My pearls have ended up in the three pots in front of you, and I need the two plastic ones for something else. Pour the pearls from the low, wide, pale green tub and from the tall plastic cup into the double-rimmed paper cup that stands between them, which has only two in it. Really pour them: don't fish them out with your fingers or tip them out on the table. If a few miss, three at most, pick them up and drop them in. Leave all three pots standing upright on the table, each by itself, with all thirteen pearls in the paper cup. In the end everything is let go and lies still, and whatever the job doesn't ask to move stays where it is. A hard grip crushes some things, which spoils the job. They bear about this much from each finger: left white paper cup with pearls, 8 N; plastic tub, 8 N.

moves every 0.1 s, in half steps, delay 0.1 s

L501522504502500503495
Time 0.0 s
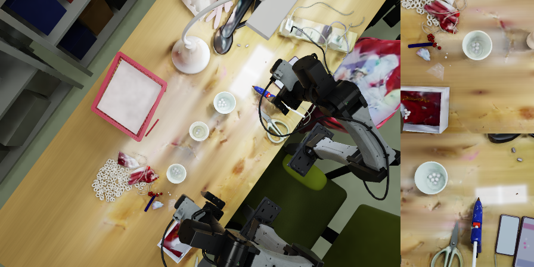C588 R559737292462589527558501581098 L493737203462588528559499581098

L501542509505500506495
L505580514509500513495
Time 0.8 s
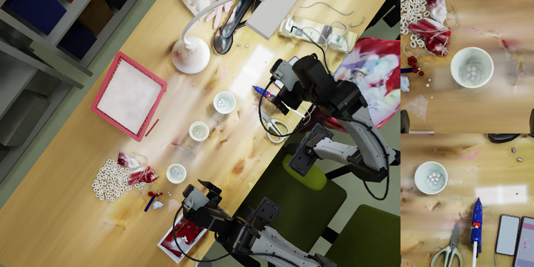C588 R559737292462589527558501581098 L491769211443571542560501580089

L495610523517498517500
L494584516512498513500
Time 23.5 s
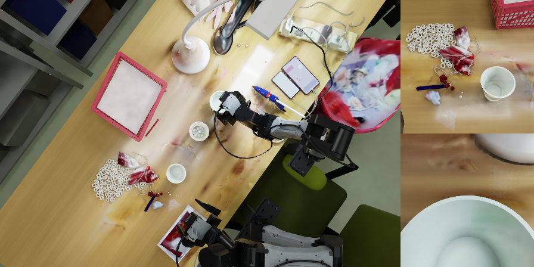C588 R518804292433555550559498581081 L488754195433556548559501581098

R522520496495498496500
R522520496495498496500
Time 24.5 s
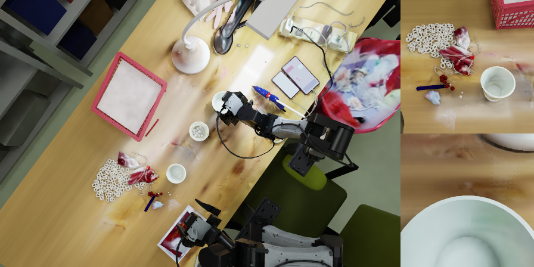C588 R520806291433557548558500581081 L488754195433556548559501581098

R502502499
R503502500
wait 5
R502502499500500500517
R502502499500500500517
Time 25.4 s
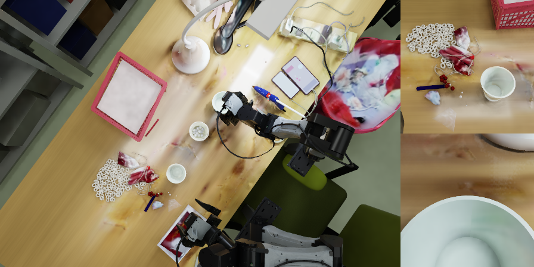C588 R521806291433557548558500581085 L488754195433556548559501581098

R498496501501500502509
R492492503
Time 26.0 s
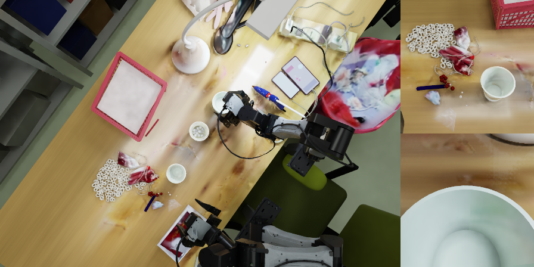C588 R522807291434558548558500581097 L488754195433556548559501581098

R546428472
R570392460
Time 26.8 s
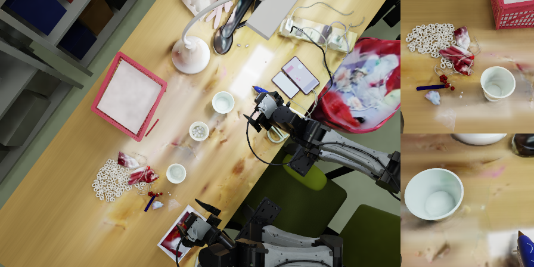C588 R549779286439562549562499578097 L488754195433556548559501581098

R550376538508488511500
R531402527507482510500
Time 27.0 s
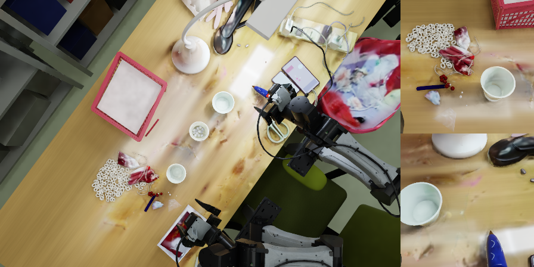C588 R557769291440561552565500576097 L488754195433556548559501581098

R506436508507480507500
R490458497507480507500
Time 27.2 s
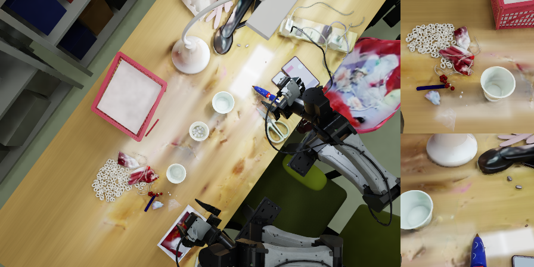C588 R561762294438559552565500576097 L488754195433556548559501581098

R486474491506484505500
R491478494504490505500
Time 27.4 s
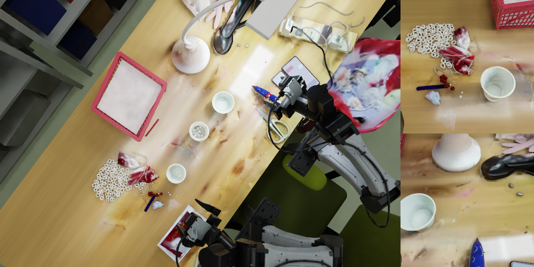C588 R560761294435558550561500579097 L488754195433556548559501581098

R493478497504494505500
R494478499504496505500
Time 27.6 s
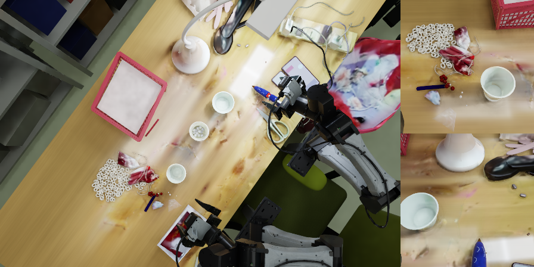C588 R560760294434558548560500580097 L488754195433556548559501581098

R496482498
R497488500
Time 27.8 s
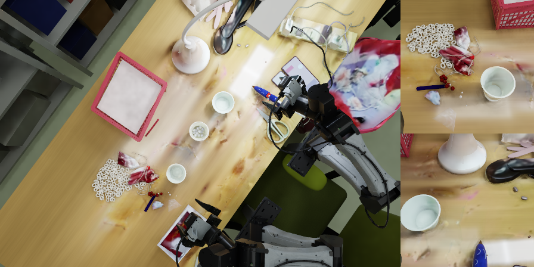C588 R560759293433557548559500581097 L488754195433556548559501581098

R500494500
hold
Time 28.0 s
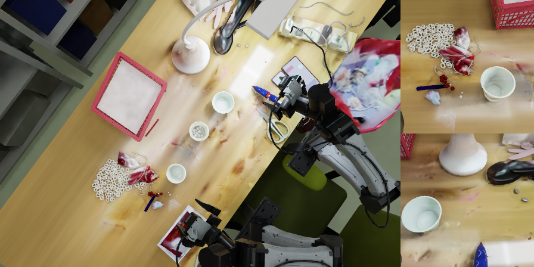C588 R559759293433556548558501581097 L488754195433556548559501581098

hold
hold
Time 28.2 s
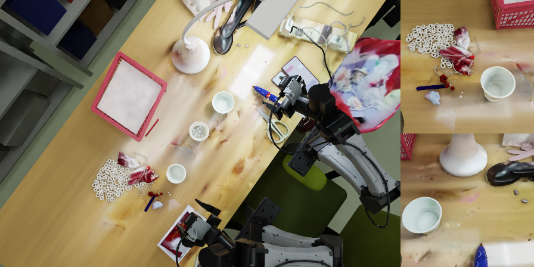C588 R559758293432556548558500581097 L488754195433556548559501581098

hold
hold
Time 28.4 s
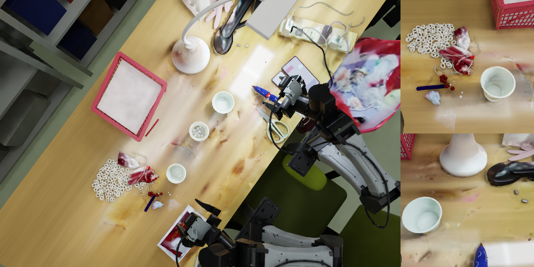C588 R559758293432556548558501581097 L488754195433556548559501581098

hold
hold
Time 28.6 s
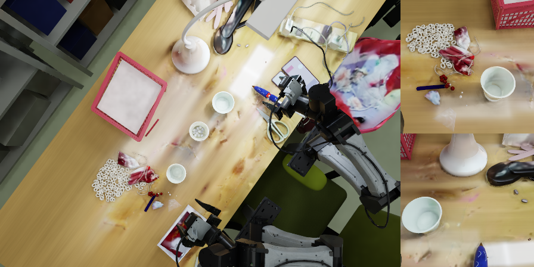C588 R559758293433556548558501581097 L488754195433556548559501581098

hold
hold
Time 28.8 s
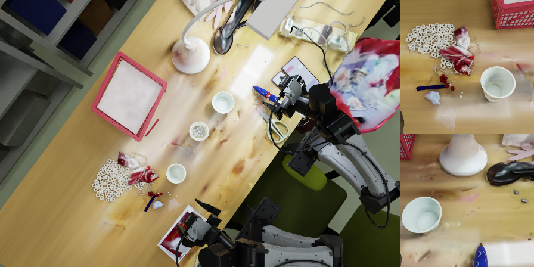C588 R559758293433556548558501581097 L488754195433556548559501581098

hold
hold
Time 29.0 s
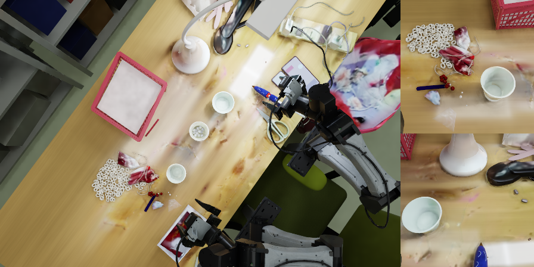C588 R559758293433556548558501581097 L488754195433556548559501581098

hold
hold
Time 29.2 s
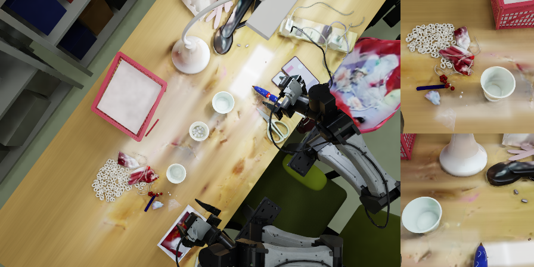C588 R559758293433556548558501581097 L488754195433556548559501581098

done
